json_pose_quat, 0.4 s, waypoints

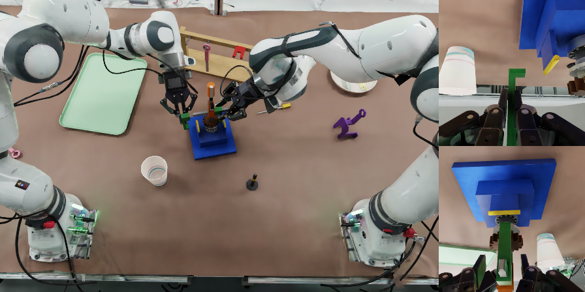R 324 -6 171, -14 71 -69, -98 -21 -1, 46. L 302 122 142, -75 -18 -63, 22 -98 2, 7. Camera -262 6 1100, 44 -1 -90, 1 -100 2
{"right": {"position": [0.324, -0.006, 0.171], "rotation": [0.251, -0.715, 0.577, 0.304], "gripper": 0.046}, "left": {"position": [0.302, 0.122, 0.142], "rotation": [0.054, 0.898, 0.094, -0.426], "gripper": 0.007}}

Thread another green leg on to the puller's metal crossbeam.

{"right": {"position": [0.324, -0.007, 0.171], "rotation": [0.248, -0.718, 0.578, 0.300]}, "left": {"position": [0.303, 0.123, 0.145], "rotation": [0.051, 0.896, 0.093, -0.430], "gripper": 0.000}}
